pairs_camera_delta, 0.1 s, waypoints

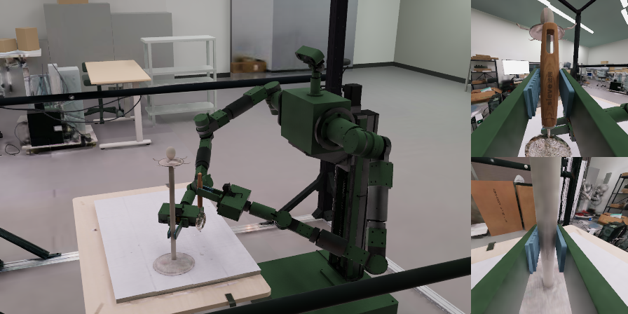R -216 266 1682, -16 48 -86, -99 -8 14, 18. L -110 111 1610, -94 -32 13, 24 -34 91, 23. Base. Camera 948, 0 -94 -34

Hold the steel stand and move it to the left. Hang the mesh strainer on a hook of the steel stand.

R: position x=+0 y=+0 z=+0 grip=-18 | L: position x=-1 y=-5 z=-3 rotation rx=-0.1 ry=+0.1 rz=-0.2 grip=-23 | base forward=+0 left=+0 turn_left=+0.0
